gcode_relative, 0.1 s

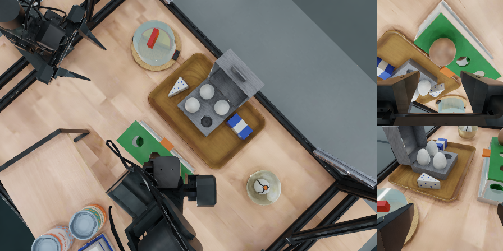R -78 -257 162, -32 82 -47, 93 36 0, 79. L -27 73 167, -18 -20 -96, 74 -67 0, 59. Camera -113 39 732, -4 -5 -100, -73 69 0

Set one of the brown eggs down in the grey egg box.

T1 G91 G1 X0.0 Y0.0 Z0.0 A0.0 B0.0 C0.0 S79.8
T2 G91 G1 X0.3 Y-0.5 Z-1.9 A0.0 B0.0 C0.0 S58.6
